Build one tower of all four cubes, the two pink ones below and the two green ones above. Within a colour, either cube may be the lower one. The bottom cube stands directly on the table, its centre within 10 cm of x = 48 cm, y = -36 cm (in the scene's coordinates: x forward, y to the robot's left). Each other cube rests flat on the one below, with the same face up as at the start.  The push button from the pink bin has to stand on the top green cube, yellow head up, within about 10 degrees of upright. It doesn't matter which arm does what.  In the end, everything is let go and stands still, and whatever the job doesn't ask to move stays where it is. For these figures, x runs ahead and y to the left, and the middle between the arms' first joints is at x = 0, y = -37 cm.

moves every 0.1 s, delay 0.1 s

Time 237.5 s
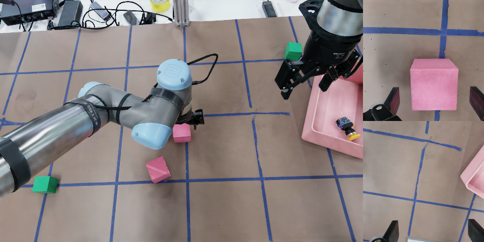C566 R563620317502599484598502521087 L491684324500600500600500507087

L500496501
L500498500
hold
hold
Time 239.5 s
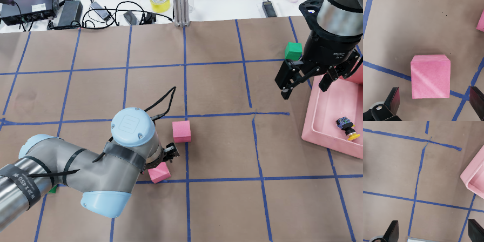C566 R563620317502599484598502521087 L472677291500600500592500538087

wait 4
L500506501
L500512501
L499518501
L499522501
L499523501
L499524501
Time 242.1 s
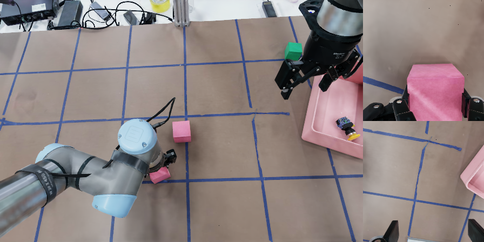C566 R563620317502599484598502521087 L471691291500600500592500539057

L501488500
L500482500
L501477501
L501475501
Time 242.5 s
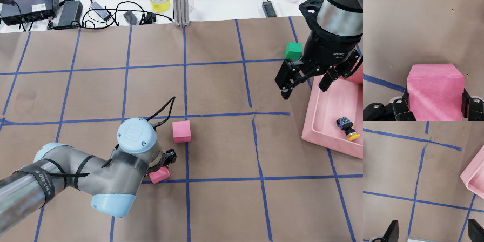C566 R563620317502599484598502521087 L471688291500600500592501539057

L501479501
L501479500
L501478500
L501477500
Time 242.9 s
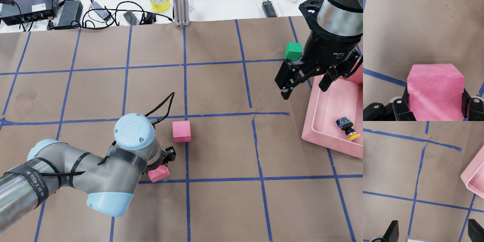C566 R563620317502599484598502521087 L471683291500600500592501539057

L501475500
L501474501
L501479501
L501484500
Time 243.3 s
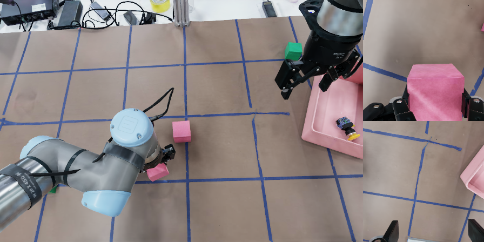C566 R563620317502599484598502521087 L471678291500600500592501539057

L500490500
L500494500
L500496500
L501497501
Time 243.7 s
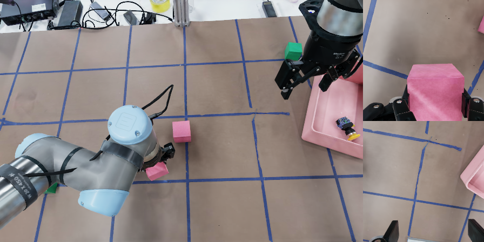C566 R563620317502599484598502521087 L471676291500600500592501539057

L501498501
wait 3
L504497508500502500490
L515492528500507500490
L530488553500515500490
L544485578500522500490
L554486592500526500490
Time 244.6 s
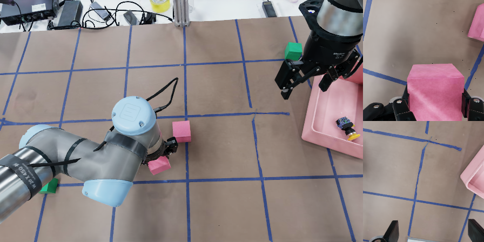C566 R563620317502599484598502521087 L474674297500600500594500534057

L556489593500527500490
L548493577500522500490
L534497553500516500490
L521499531500510500490
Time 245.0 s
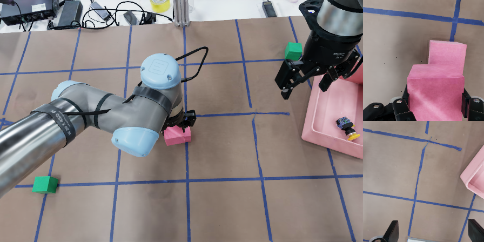C566 R563620317502599484598502521087 L486670318500600500599500514057

L511500516499505500490
L506501507
L503501503
L502501501
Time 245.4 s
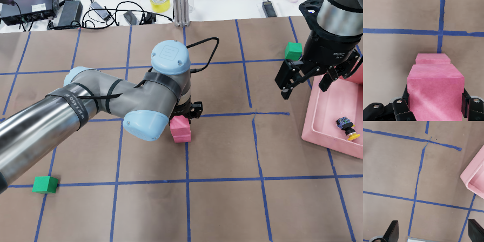C566 R563620317502599484598502521087 L490670324500600500600500508057

hold
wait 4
L500505500
L500510501
L500513501
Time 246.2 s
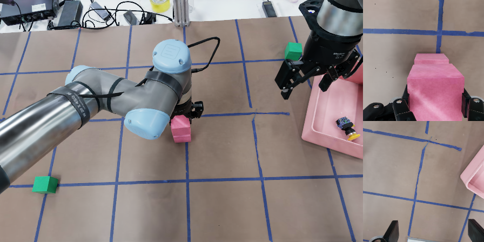C566 R563620317502599484598502521087 L491671324500600499600500507057

L499513501
L499512501
L499511500
L499508500
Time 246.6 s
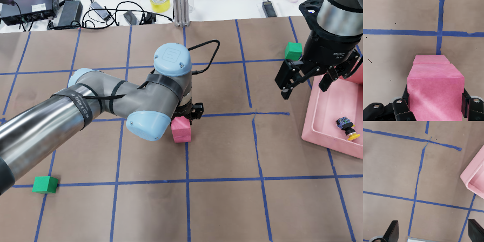C566 R563620317502599484598502521087 L491674325500600499600500507057

L499506500
L499504500500500500530
L499503500500500500530
L499502500500500500530
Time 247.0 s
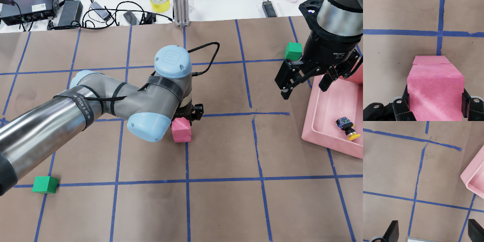C566 R563620317502599484598502521087 L491675325500600499600500507057

L499501500500500500530
L499494500501500500530
L499488500501500500515
L499482500
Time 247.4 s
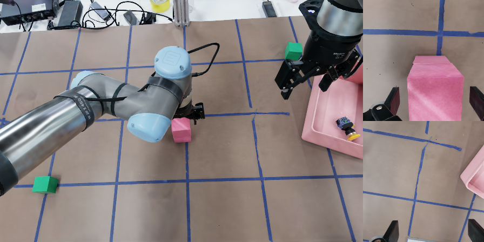C566 R563620317502599484598502521087 L491675325500600500600500507087

L499477500
L500474501
L500479501
L500485501
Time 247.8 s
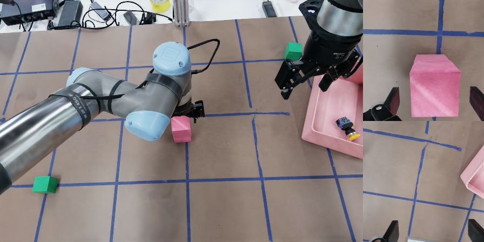C566 R563620317502599484598502521087 L491670324500600500600500507087

L500490501
L500493501
L500496500
L500498500
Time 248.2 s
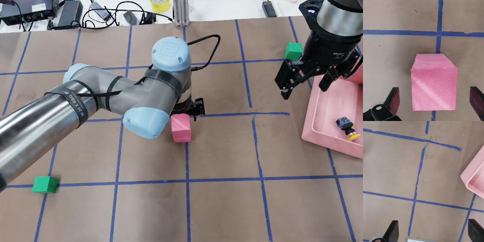C566 R563620317502599484598502521087 L491668325500600500600500507087

hold
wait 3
L495501501
L480500504
L456499507
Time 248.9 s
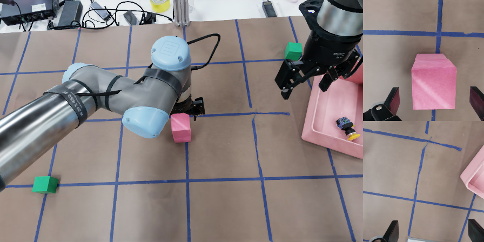C566 R563620317502599484598502521087 L490668325500600500600500507087

L427498510499501500500
L399498509
L375498504499502500500
L397499500
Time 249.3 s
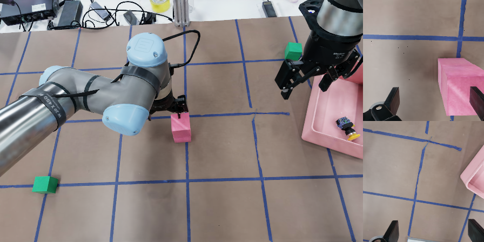C566 R563620317502599484598502521087 L471667327500600500600500506087

L385500492
L375503480500502500500
L399503481
L387505470500503499500
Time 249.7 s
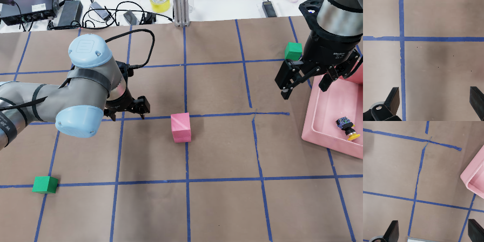C566 R563620317502599484598502521087 L446667326500600500600501505087

L381508457500503499500
L405507462
L400510450
L401514439500503500500
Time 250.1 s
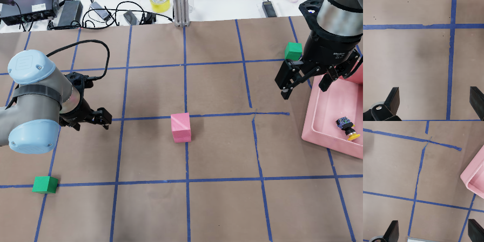C566 R563620317502599484598502521087 L417668317500600500600500503087

L400518428
L405521420500503500500
L417523418
L432524421500503500500
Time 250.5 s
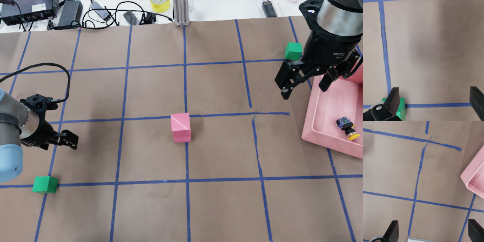C566 R563620317502599484598502521087 L395672303500600500600500501087

L448523430
L462520442
L475515457
L486510472
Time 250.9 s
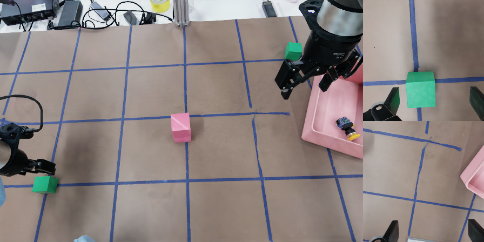C566 R563620317502599484598502521087 L381677285500600500600500499087

L493506484
L497504492
L499502496
L499502498
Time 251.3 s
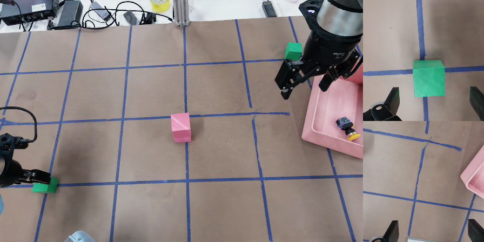C566 R563620317502599484598502521087 L378679280500600500600500499087

L500501499
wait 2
L500507500
L499513500
L499518500500498500500
L498522500
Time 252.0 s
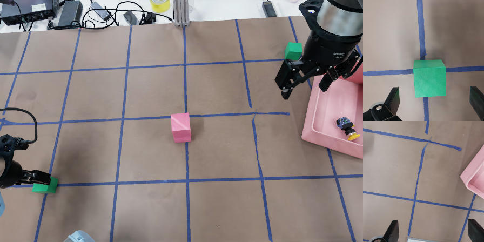C566 R563620317502599484598502521087 L378680280500600500600500499087

L499519500
L499519500
L499519500500498500500
L498519500
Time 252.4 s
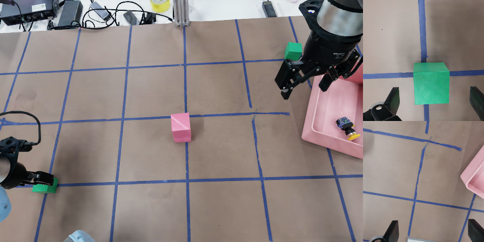C566 R563620317502599484598502521087 L378685280500600500600500500087

L498519499500498499500
L498518499
L499516499500498499500
L500512500
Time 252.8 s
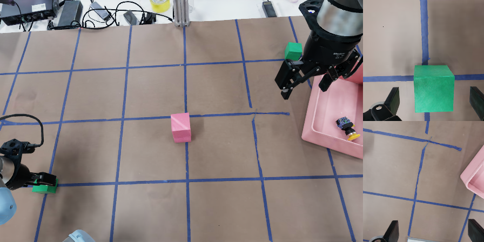C566 R563620317502599484598502521087 L377689280500600500600500501087

L500511500
L500510500
L500508500
L500506500
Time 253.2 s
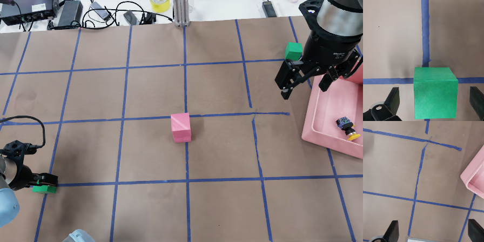C566 R563620317502599484598502521087 L377691280500600500600500502087

L500504499
L500503499500499500460
L501502499500499500460
L501502500500500500460
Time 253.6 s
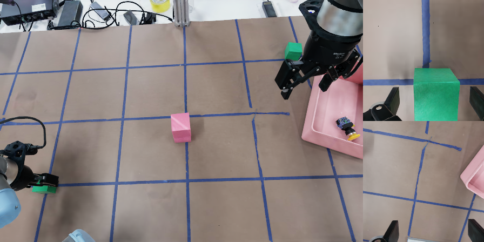C566 R563620317502599484598502521087 L377692280500600500600500503087

hold
L501501500500500500460
L501501500499500500460
L501501499499500500460
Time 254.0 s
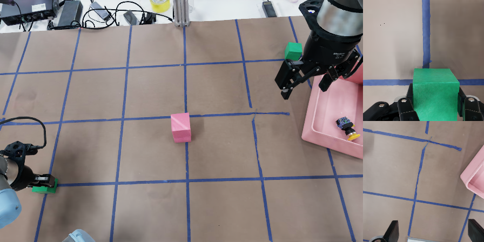C566 R563620317502599484598502521087 L377693280500600500600500503048

L500501499499500500460
L500495500500500500460
L500488500500500500460
L500483500
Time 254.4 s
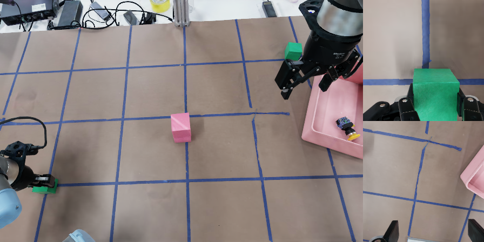C566 R563620317502599484598502521087 L377693280500600500600500503048

L500480500
L500485500
L500489500
L500494500
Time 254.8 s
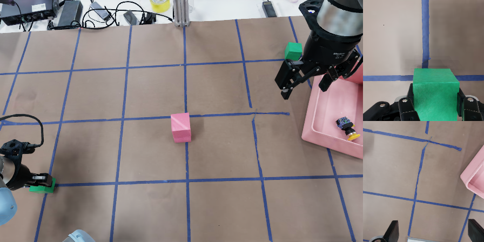C566 R563620317502599484598502521087 L377689280500600500600500503048

L500497500
hold
hold
hold
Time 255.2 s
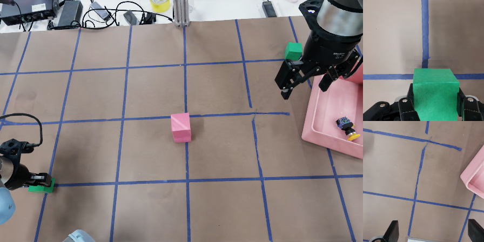C566 R563620317502599484598502521087 L377687280500600500600500503048

L501498503
L504495511
L511490523
L520484538
L532478553
L547473567499499500490
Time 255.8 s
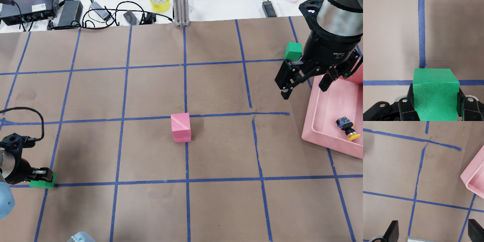C566 R563620317502599484598502521087 L380685286500600500600500503048

L564468578
L584465585499498500490
L571473566
L587472566
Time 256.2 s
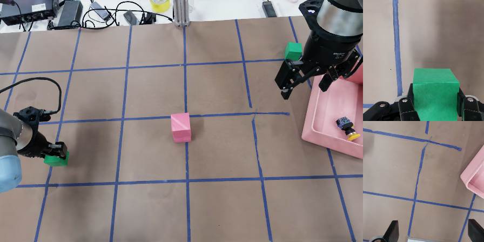C566 R563620317502599484598502521087 L395677305500600499600500504048

L604471563
L587477549
L606475548500499500490
L623474542
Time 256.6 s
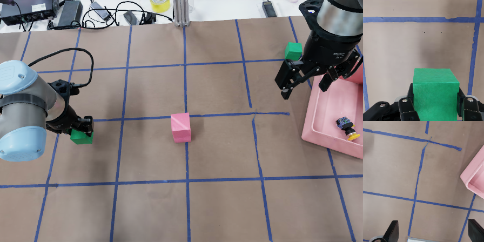C566 R563620317502599484598502521087 L417670319500600499600500505048

L602480531
L618478525
L628478516500498500490
L603483510
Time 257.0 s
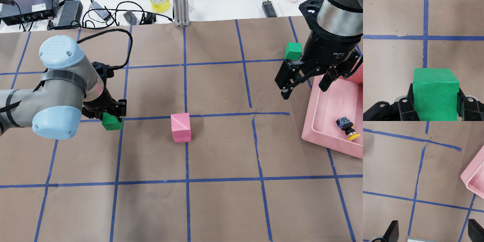C566 R563620317502599484598502521087 L444665327500600499600500506048

L611483503
L611484496
L611485490
L601487487
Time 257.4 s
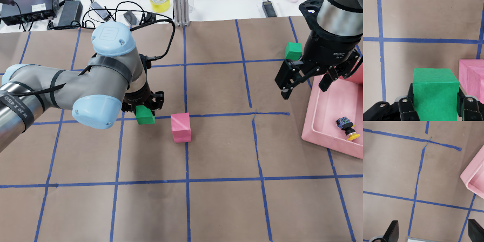C566 R563620317502599484598502521087 L471660328500600500600500507048

L578491487
L552495490
L530498493
L516499496
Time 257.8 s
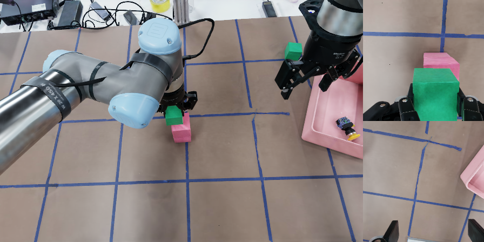C566 R563620317502599484598502521087 L488658325500600500600500507048

L508500498
L504501499
L502501499
hold
